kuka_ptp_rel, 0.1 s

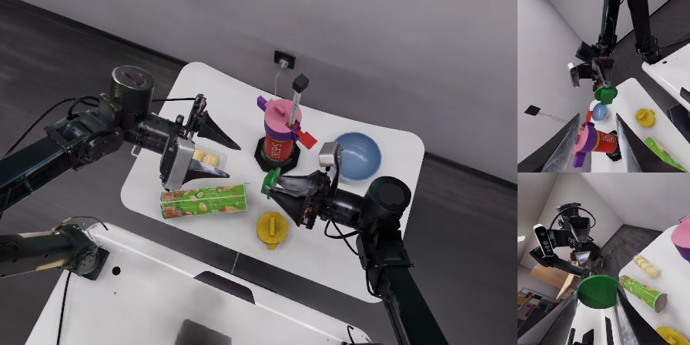R joints 24 76 38 25 -66 34, 244 -39 300, 2 100 -8, 66 -7 -75, 52. L joints -22 69 56 -19 59 70, 246 49 341, 6 -96 -27, -79 12 -60, 51. Camera 75 -68 912, 28 10 -95, 34 -94 0

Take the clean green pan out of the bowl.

R: PTP_REL {A1 0.59, A2 0.18, A3 -0.69, A4 3.12, A5 1.03, A6 2.63}
R: GRIP(37.7)
L: PTP_REL {A1 0.18, A2 0.04, A3 0.05, A4 -0.18, A5 0.15, A6 0.19}
L: GRIP(49.5)
